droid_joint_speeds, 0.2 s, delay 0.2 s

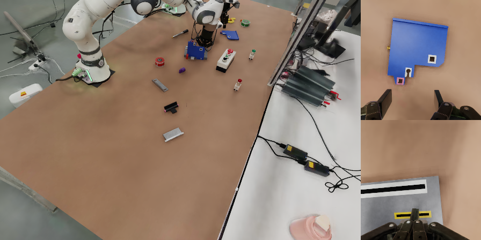R joints 29 53 26 -78 -15 123 -51, 457 32 46, -13 6 -99, 95 30 -10, 0. L joints -18 9 -2 -144 8 162 -62, 480 365 82, 16 -3 -99, 59 -80 12, 67. Camera 859 -1163 863, -24 55 -80, 88 47 6

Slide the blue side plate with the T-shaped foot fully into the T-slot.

[-0.01, -0.01, 0.01, -0.02, -0.01, 0.01, 0.01, 1.00, -0.01, 0.03, 0.04, 0.04, 0.14, -0.07, 0.02, 0.24]
